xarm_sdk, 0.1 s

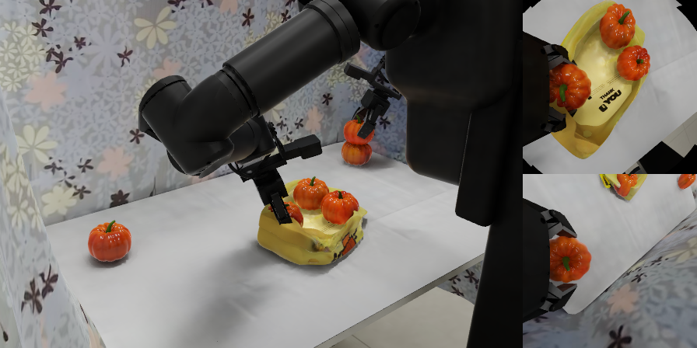R 473 -305 92, 28 39 -88, 82 -57 0, 89. L 250 153 40, -15 -30 -94, -90 44 0, 81. Camera -529 821 592, 73 -57 -39, -61 -79 0
right.set_servo_cartesian([473.2, -305.3, 92.1, 179.8, -28.4, 55.2])
right.set_gripper_position(710)
left.set_servo_cartesian([250.4, 153.3, 40.4, -179.8, -19.7, -116.2])
left.set_gripper_position(646)

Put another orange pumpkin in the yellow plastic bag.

right.set_servo_cartesian([472.4, -305.8, 77.5, 179.8, -28.3, 55.1])
right.set_gripper_position(724)
left.set_servo_cartesian([248.7, 153.2, 29.8, -179.9, -19.7, -116.1])
left.set_gripper_position(595)
